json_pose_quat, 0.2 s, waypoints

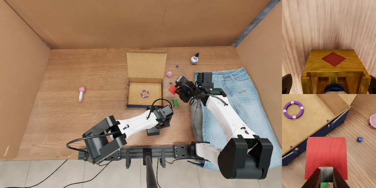R 324 -182 139, 42 45 -79, 73 -68 0, 13. L 148 -28 41, -2 1 -100, -100 -8 2, 81. Camera 43 25 826, 36 0 -93, -3 -100 -1
{"right": {"position": [0.324, -0.182, 0.139], "rotation": [0.129, -0.866, -0.380, -0.299], "gripper": 0.013}, "left": {"position": [0.148, -0.028, 0.041], "rotation": [0.004, 0.735, -0.678, -0.011], "gripper": 0.081}}

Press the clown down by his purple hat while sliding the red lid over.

{"right": {"position": [0.324, -0.182, 0.138], "rotation": [0.130, -0.866, -0.380, -0.299], "gripper": 0.000}, "left": {"position": [0.148, -0.029, 0.083], "rotation": [0.014, 0.748, -0.664, -0.004]}}
